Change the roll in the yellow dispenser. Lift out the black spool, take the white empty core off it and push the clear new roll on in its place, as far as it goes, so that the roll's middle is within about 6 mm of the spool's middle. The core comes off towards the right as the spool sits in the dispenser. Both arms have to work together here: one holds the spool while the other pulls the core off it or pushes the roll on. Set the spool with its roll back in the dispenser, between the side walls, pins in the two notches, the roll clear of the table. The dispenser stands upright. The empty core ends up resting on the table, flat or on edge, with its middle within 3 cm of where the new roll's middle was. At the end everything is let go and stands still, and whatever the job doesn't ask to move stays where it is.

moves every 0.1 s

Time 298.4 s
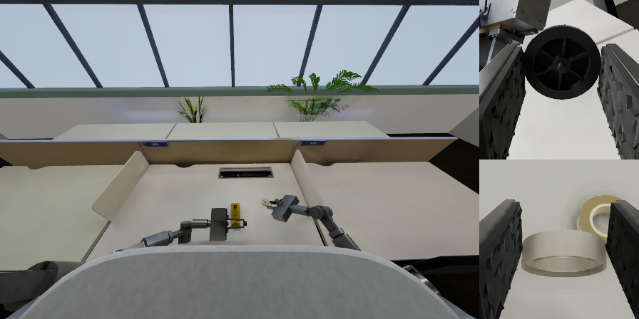C542 R550710367450570551569496573036e624655255 L506694328600500501501539408031e386651274 E500543

R516511524495512502490
R510507516497508501490
R506503509498505501490
R503501504
hold
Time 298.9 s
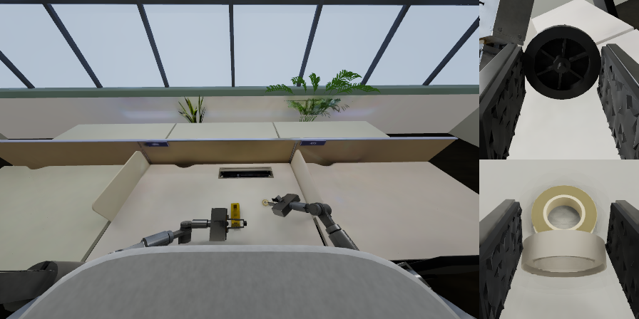C542 R554713373454571553576501565036e621655258 L506694328600500501501539408031e386651274 E500543

hold
hold
R499507501
R499514502
R497518505
R494521508
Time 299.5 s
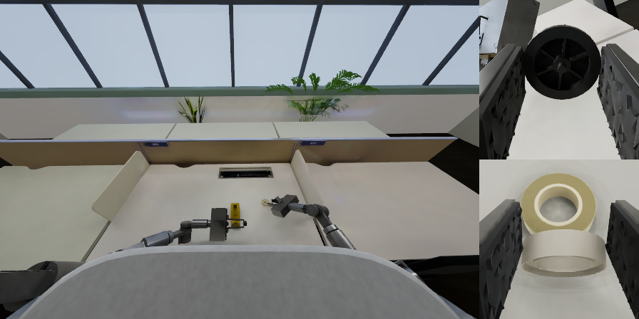C542 R554719375454571553577501564036e619656259 L506694328600500501501539408031e386651274 E500543

R489512512
R486502515
R488498514
R492499510
R497501503
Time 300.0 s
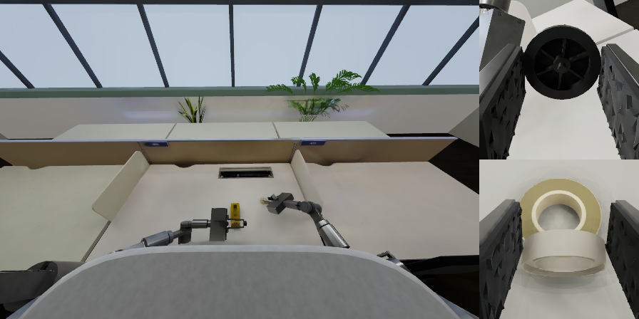C542 R549721381454571553577501564036e614655265 L506694328600500501501539408031e386651274 E500543

R501502498
R503502497
R502502497
R501501499500500500517
R500500499500500500517
